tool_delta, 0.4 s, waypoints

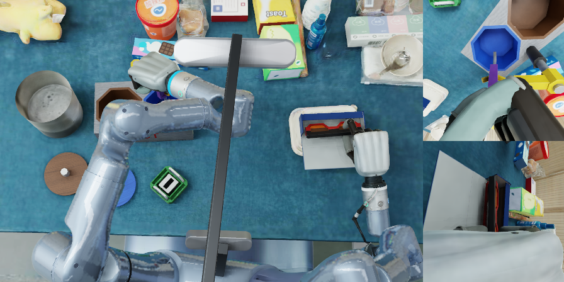R 332 1240 414, -49 61 62, -11 -75 65, 20, tips -13 103 112, -28 124 134, -31 81 85, -49 78 81, -63 79 64. L -114 1132 492, 22 96 17, -71 4 71, 11, tips 14 101 111, 35 116 132, 29 80 71, 47 78 67, 63 84 55. Camera 1356, 0 95 30, 100 0 0

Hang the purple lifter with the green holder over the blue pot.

R520491494515497487520t499498504i500505501m500500500r500500500 L500500500500500500489i500500500r500500500
